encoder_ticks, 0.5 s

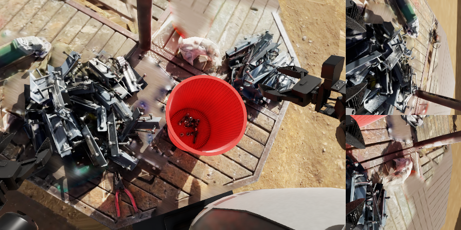R joints 28 -17 -23 -137 -1 51 42, 379 -324 230, 71 28 -64, 39 -92 3, 92. L joints 15 9 42 -111 -14 28 -68, 380 443 197, 75 -31 -58, -39 -92 0, 92. Camera 193 156 859, 20 -19 -96, -28 -95 13
2364,1850,1789,490,2034,2624,2521,92,2218,2149,2525,784,1887,2372,1272,92

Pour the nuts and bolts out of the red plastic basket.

2168,1617,1944,417,1998,2898,2596,78,2218,2149,2525,784,1887,2372,1272,92
